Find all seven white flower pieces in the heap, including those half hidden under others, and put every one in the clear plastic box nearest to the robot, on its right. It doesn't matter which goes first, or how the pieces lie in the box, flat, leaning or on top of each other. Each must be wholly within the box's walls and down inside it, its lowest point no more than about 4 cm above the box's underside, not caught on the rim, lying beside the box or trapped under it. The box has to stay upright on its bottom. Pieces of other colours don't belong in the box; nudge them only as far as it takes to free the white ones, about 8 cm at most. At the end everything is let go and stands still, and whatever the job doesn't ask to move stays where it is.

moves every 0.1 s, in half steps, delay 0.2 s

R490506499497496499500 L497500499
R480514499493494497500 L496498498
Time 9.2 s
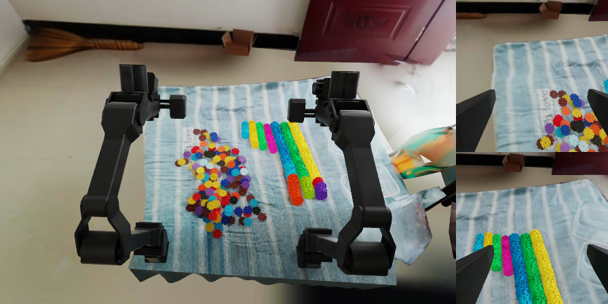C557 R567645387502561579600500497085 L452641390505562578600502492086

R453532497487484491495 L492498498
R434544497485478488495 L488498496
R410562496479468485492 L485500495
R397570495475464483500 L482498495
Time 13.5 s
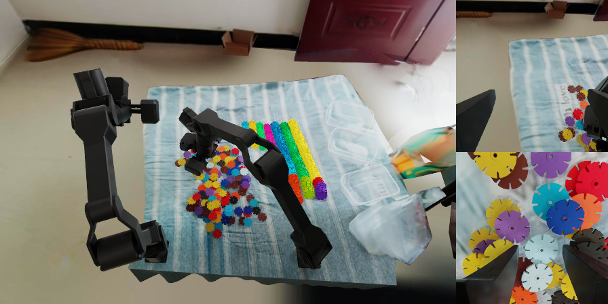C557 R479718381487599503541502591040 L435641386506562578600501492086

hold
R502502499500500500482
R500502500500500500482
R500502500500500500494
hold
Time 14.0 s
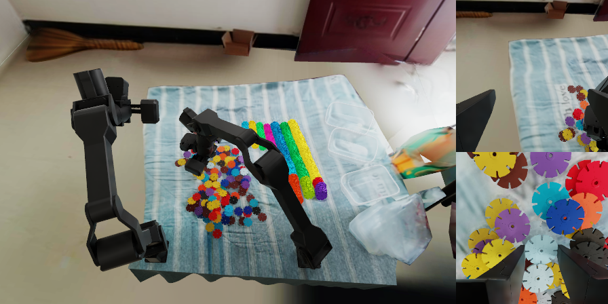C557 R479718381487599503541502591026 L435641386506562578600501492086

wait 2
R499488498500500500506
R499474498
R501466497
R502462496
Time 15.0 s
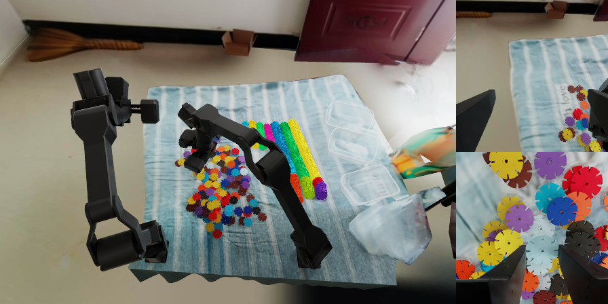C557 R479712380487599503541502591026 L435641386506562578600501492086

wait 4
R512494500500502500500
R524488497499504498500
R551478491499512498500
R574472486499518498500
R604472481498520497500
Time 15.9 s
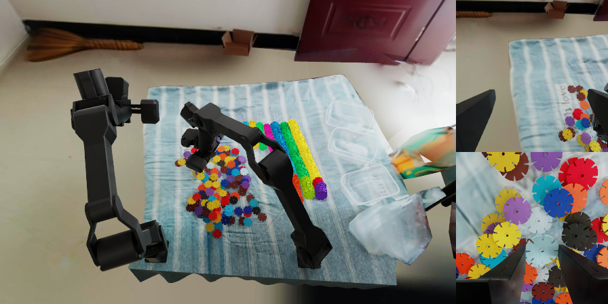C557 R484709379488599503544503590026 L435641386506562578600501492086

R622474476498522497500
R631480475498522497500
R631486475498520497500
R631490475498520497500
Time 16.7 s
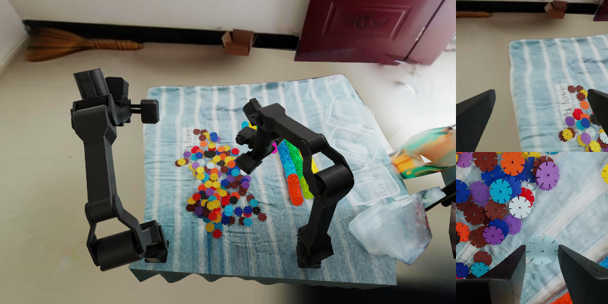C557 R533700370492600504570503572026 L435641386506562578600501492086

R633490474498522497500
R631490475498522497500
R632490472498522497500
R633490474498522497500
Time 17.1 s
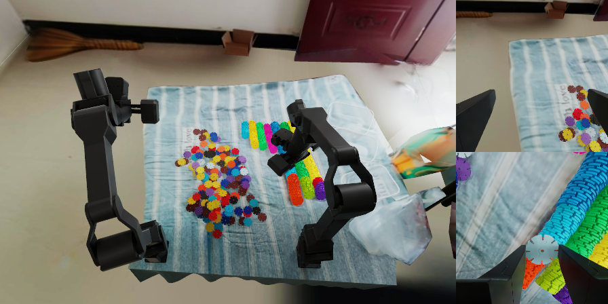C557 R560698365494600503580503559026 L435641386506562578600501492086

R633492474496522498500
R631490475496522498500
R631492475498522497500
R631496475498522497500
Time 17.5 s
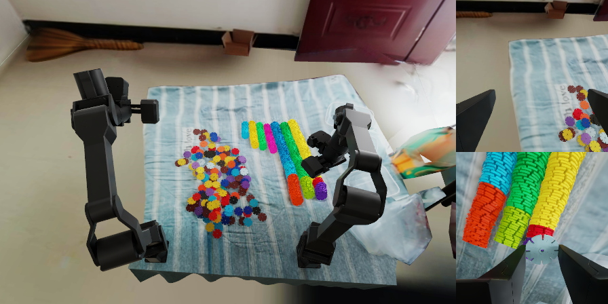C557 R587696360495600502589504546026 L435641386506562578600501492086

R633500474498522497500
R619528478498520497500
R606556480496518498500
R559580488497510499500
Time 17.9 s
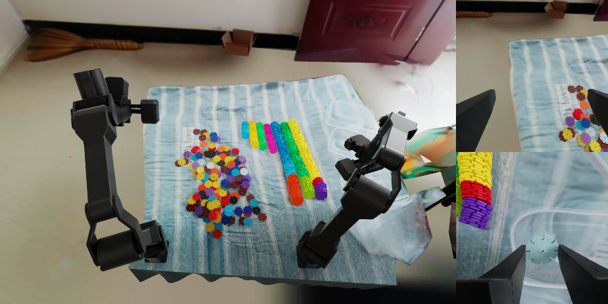C557 R613697355497600502595502532026 L435641386506562578600501492086

R524588497
R498570501
R498544501
R500518500500500500514
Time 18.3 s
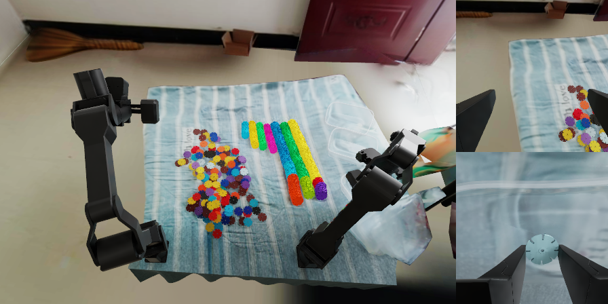C557 R621713353498600501596501527026 L435641386506562578600501492086

R500508500500500500514
R500502500500500500509
hold
hold
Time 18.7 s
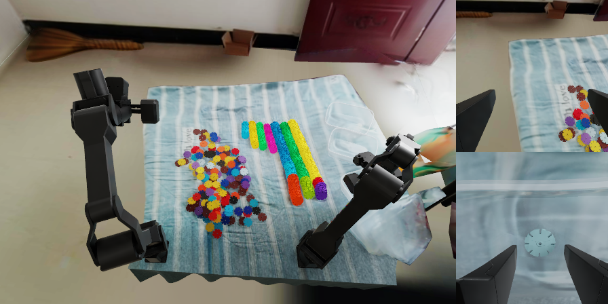C557 R621715353498600500596502527038 L435641386506562578600501492086

hold
R500488500
R500476500501498502500
R499442503502496499500
R496416500502494499500
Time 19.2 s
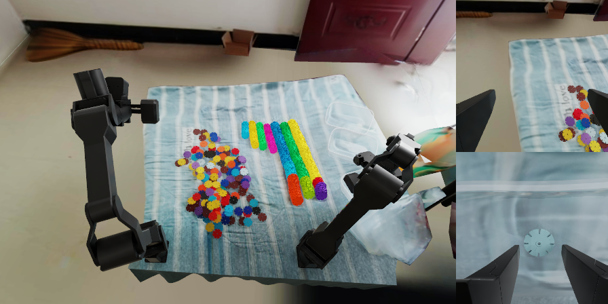C557 R621713353498600500596502527038 L435641386506562578600501492086

R458412508503492501494
R417424515501490502494
R384460522501490502493
R372486523503492501500
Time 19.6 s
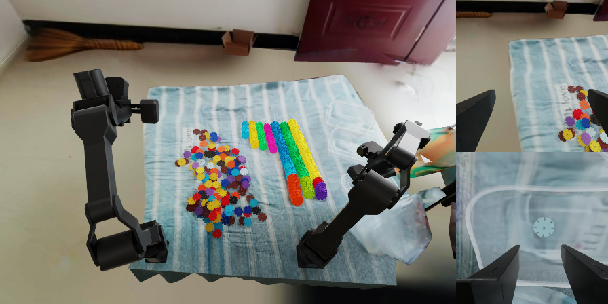C557 R613698355497600501594502533027 L435641386506562578600501492086

R366504524503492501494
R365504523501492502500
R365506523501492502500
R368508523501494502500
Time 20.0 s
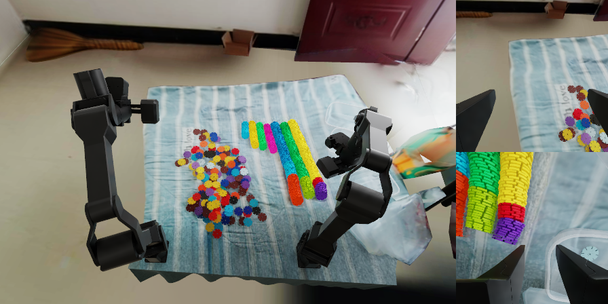C557 R586696360497600502592502539025 L435641386506562578600501492086

R368510523502494499494
R368510523500492500494
R366512521501492502495
R368510523501494502500
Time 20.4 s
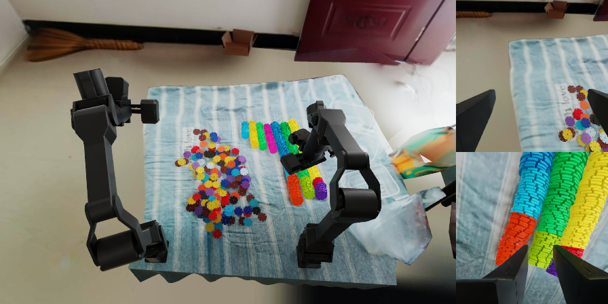C557 R559698364498600502590501543015 L435641386506562578600501492086

R366510524503492501495
R367510526503492501500
R368510523501492502491
R368510523500492500494
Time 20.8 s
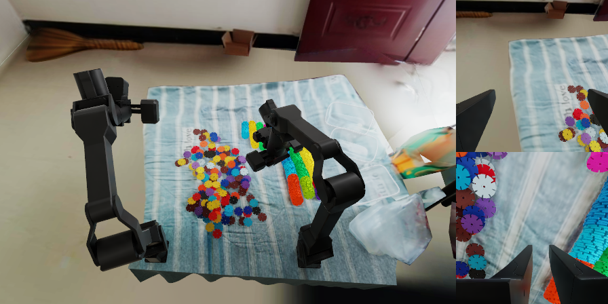C557 R533700369497600503587501549011 L435641386506562578600501492086

R369512525500494500500
R367512526503494501505
R369520522503494501505
R369524522501492502505
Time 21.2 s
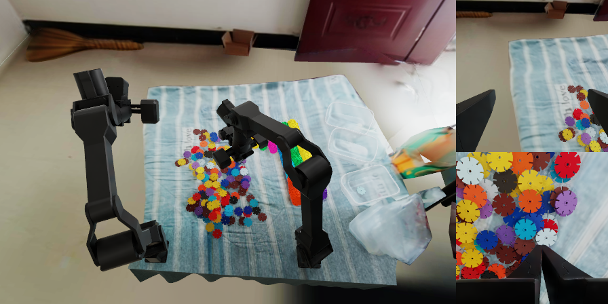C557 R506703375497600503585500553000 L435641386506562578600501492086

R389530519500492500505
R405532518500494500505
R438526511500496500505
R462516508501498502505
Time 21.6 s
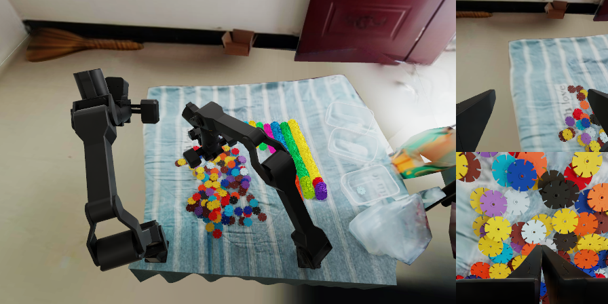C557 R483710379497600504582500557000 L435641386506562578600501492086

R484506505501498502505
R494502502500500500505
R499502498499500498505
R500500500500500500505
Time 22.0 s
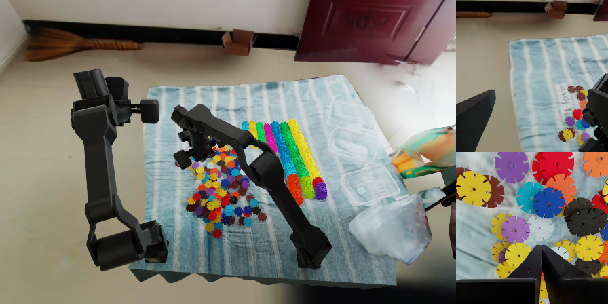C557 R478712380497600504581500558000 L435641386506562578600501492086

R500498500500500500505
R501500502500500500505
R500500500502500499505
R499498498500500500505
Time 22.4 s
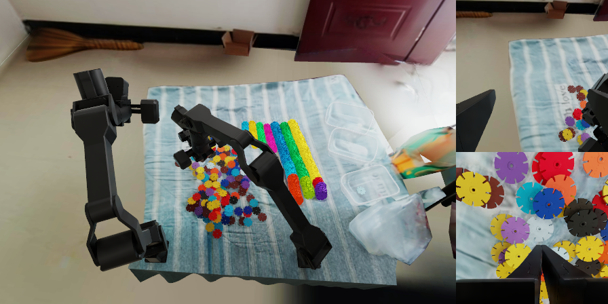C557 R478712380497600504581500558000 L435641386506562578600501492086

R500500500500500500505
R499498498500500500505
R500502500500500500505
R500500500500500500505
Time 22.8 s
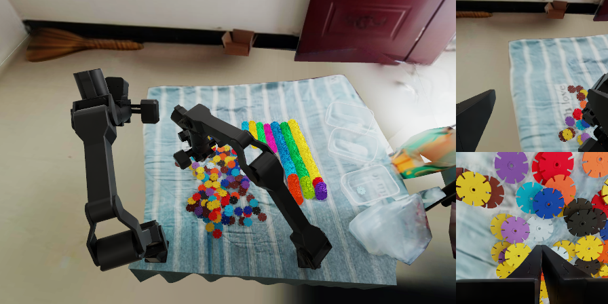C557 R478712380497600504581500558000 L435641386506562578600501492086

R496510505498500501505
R490516511499500503505
R489522512499500503505
R489522509498500501505
R493522504498500501505
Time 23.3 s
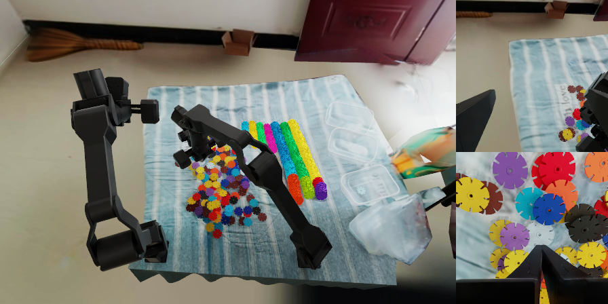C557 R477715381496600504582501558000 L435641386506562578600501492086

R498518501498500501505
R501510502500500500505
R501504502500500500505
R501504502500500500505
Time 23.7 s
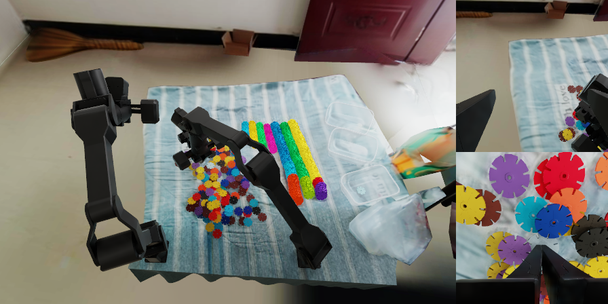C557 R476718382496600503582502558000 L435641386506562578600501492086

R501504497500500500505
R502502499500500500505
R501502502500500500505
R500502500500500500505
R499498498498500504506
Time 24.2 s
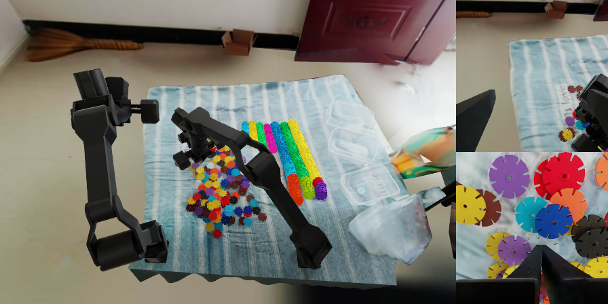C557 R476718382495600503581502558000 L435641386506562578600501492086

R499498498494500506506
R498498497493500507510
R493498493494500506510
R490500492500500500516
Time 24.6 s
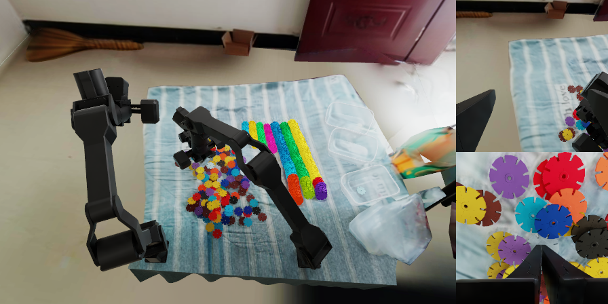C557 R476718382492600501582506557004 L435641386506562578600501492086

R488500493506500494510
R492494495506498491506
R500490500508500490500
R509490506506500494519
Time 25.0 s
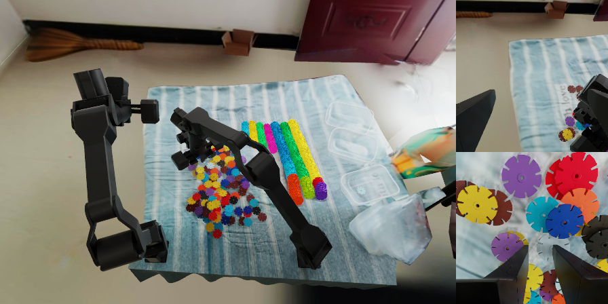C557 R474718380495600502581503558021 L435641386506562578600501492086

R518496513503500498519
R512496511500500500510
R504498502
R497496499
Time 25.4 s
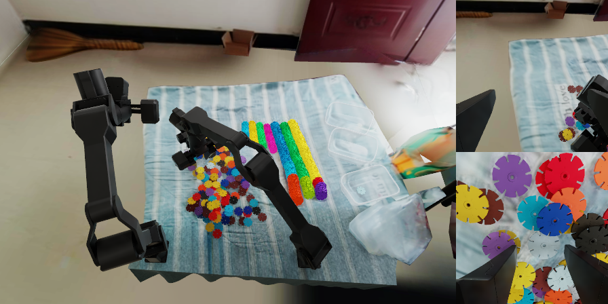C557 R477717382498600504581499558039 L435641386506562578600501492086

hold
R497496499
hold
hold
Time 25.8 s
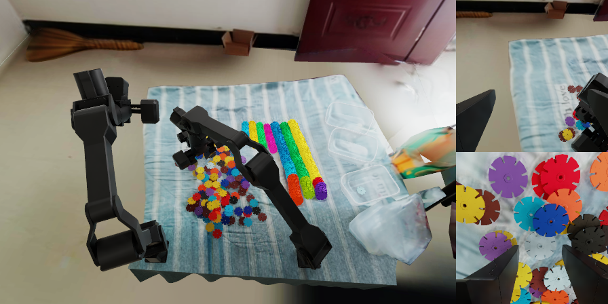C557 R477717382498600504581499559039 L435641386506562578600501492086

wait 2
R500500500501504502500
R498502501501508502500
R498510501500506500500
R500514500
R500512500500500500495
R500506500500500500495
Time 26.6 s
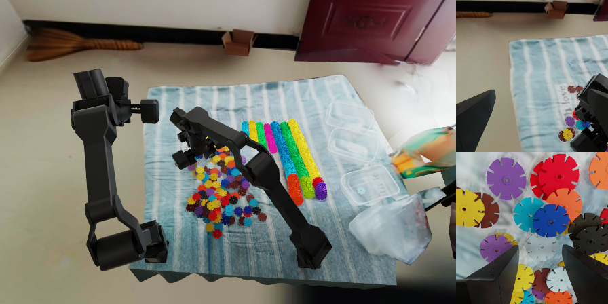C557 R476718382497600505583500555039 L435641386506562578600501492086

R501504502500500500485
R503504501499502498491
R503506501499502498494
R500504500500500500505
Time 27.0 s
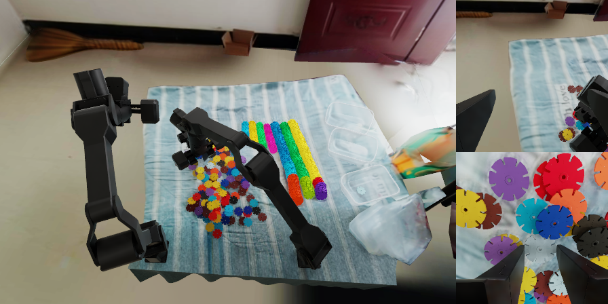C557 R476718382497600505583500556017 L435641386506562578600501492086

R502504499
R503504501
hold
R503500493
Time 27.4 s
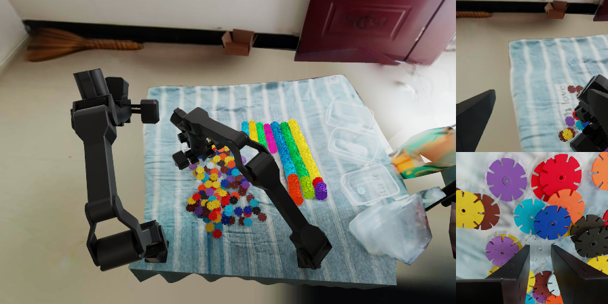C557 R476718382497600505583500555019 L435641386506562578600501492086

R504496488
R509484487
R507470488
R505468492
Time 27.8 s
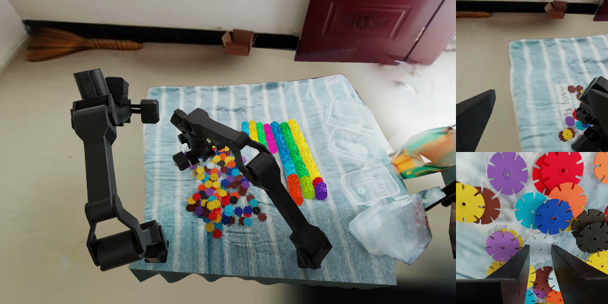C557 R477717380497600504583500556020 L435641386506562578600501492086

R502474496
R502486499
R500494500
hold
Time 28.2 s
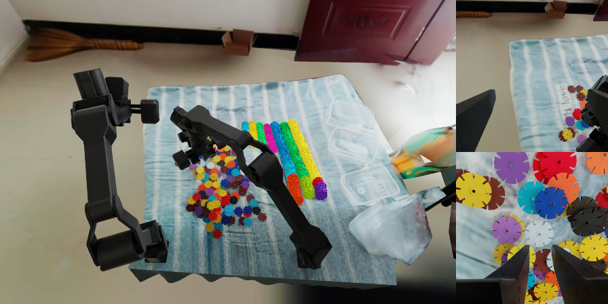C557 R478712379497600504583500556020 L435641386506562578600501492086

hold
R496508505500498500485
R492516510499494503485
R491520508499492503495
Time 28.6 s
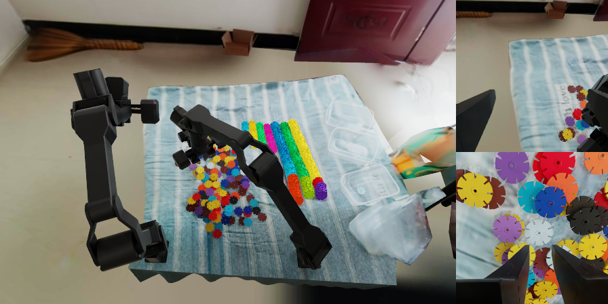C557 R478713379497600504583500556010 L435641386506562578600501492086

R493520507499492503505
R498520504498496501505
R498518501498500501505
R500508500500500500505
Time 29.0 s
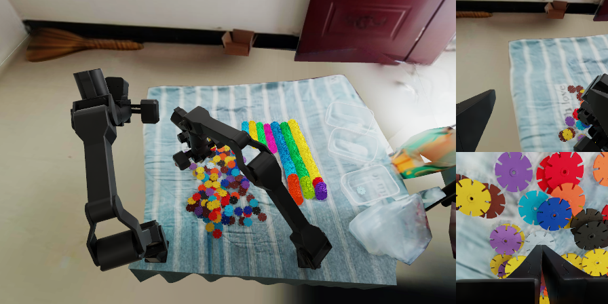C557 R476717380496600503580502560000 L435641386506562578600501492086

R500502500500500500505
R502502499499500498505
R499502498500500500505
R497500499498500504506
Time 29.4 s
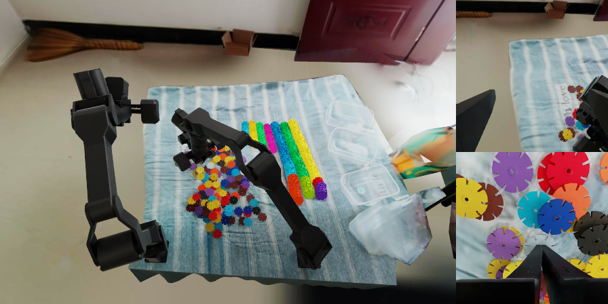C557 R477718381495600503580502560000 L435641386506562578600501492086

R499500498493500507506
R497498499494500509510
R497500499496500505510
R498500497500500500516
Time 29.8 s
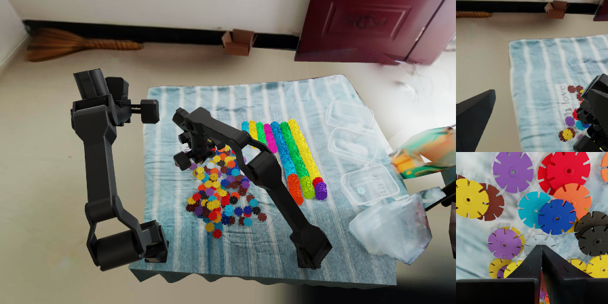C557 R476718380492600500580507559004 L435641386506562578600501492086

R496500498504500495510
R499502498512500485507
R501504502518502476500
R497502499512500485505
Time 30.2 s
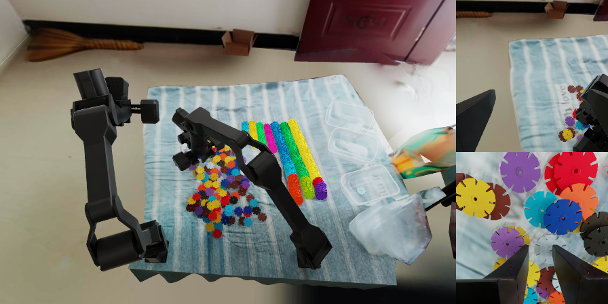C557 R476718380495600503580502560021 L435641386506562578600501492086

R495502496502500496505
R496504498498500504507
R495502496498500501505
R498496497496500505500
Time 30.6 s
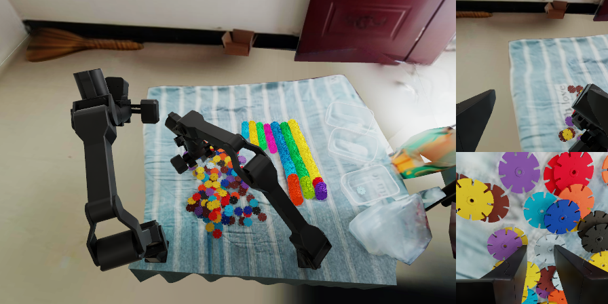C557 R475718380502600508580494560024 L435641386506562578600501492086

R497488499492500510500
R510492508493500507513
R524496518499500503513
R517498515501500502505
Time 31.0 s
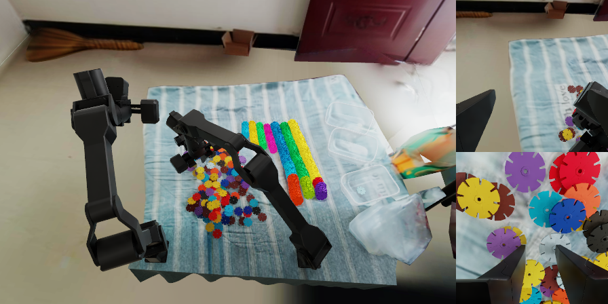C557 R475717380497600504580500560034 L435641386506562578600501492086

R505498504
hold
hold
hold
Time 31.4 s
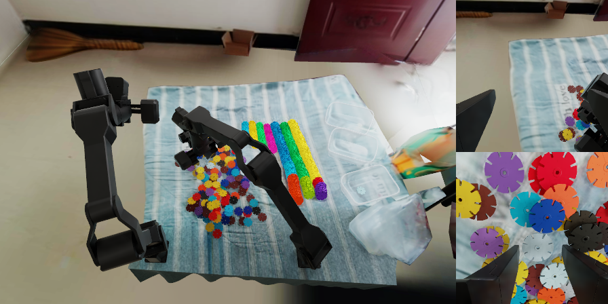C557 R478717381497600504580500560038 L435641386506562578600501492086

hold
R499504498
R499508498
R499510498
R497510499
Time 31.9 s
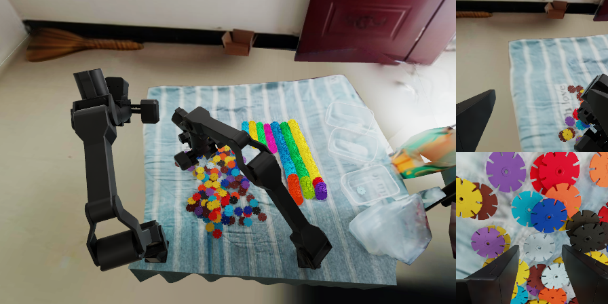C557 R478717381497600504580500560038 L435641386506562578600501492086

R500508500500500500496
R499504498
R500502500500500500484
R502502503501502497490
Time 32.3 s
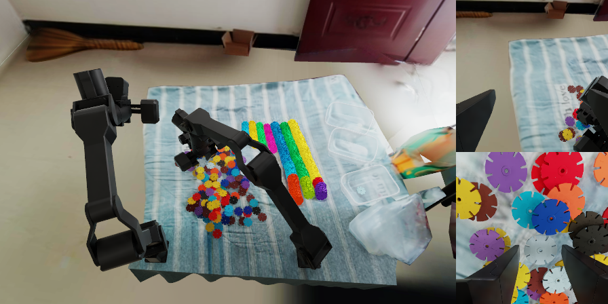C557 R477718381496600504580501560032 L435641386506562578600501492086

R502502499499502498494
hold
hold
hold
